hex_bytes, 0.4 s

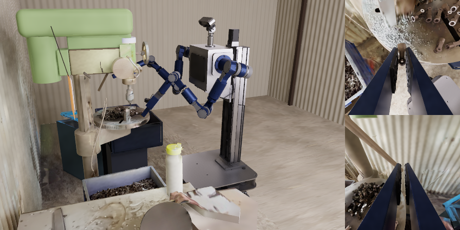R -409 474 2100, -84 31 -45, -47 0 88, 4. L -179 652 1806, -58 80 14, 23 0 97, 9. Base. Camera 702, 0 34 94, 100 0 0

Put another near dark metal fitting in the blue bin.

800800800800800800F376775707F787D7AA72EFFF800800800
